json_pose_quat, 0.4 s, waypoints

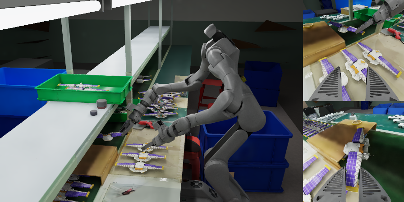R 579 -27 102, 53 54 -65, 60 -79 -17, 40. L 363 175 128, 60 -46 -66, -61 -80 1, 78. Camera 104 1778 1013, 14 -93 -34, -99 -15 0
{"right": {"position": [0.579, -0.027, 0.102], "rotation": [0.203, -0.872, -0.257, -0.363], "gripper": 0.040}, "left": {"position": [0.363, 0.175, 0.128], "rotation": [0.137, 0.863, -0.289, 0.391], "gripper": 0.078}}

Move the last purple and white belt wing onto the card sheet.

{"right": {"position": [0.530, -0.046, 0.113], "rotation": [0.230, -0.826, -0.391, -0.335], "gripper": 0.000}, "left": {"position": [0.386, 0.158, 0.148], "rotation": [0.187, 0.809, -0.412, 0.376], "gripper": 0.079}}
